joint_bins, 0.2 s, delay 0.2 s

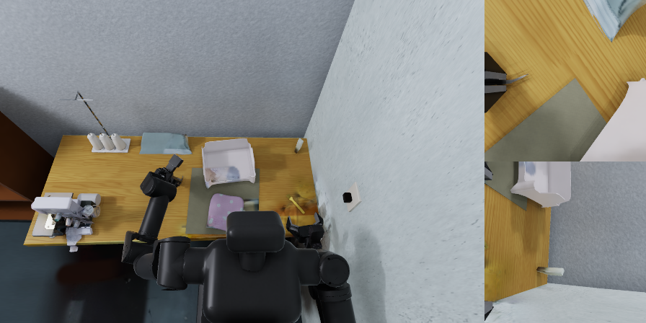R joints 68 -9 -5 -150 -9 1 3, 257 -220 177, 96 15 -24, 15 -99 -1, 107. L joints -12 36 -9 -102 -18 64 -61, 464 345 18, 36 -25 -90, -61 -80 -2, 7. Camera -131 35 1338, 48 0 -88, 1 -100 1

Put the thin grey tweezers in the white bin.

128 128 128 128 128 128 128 255 117 139 119 111 126 146 111 0
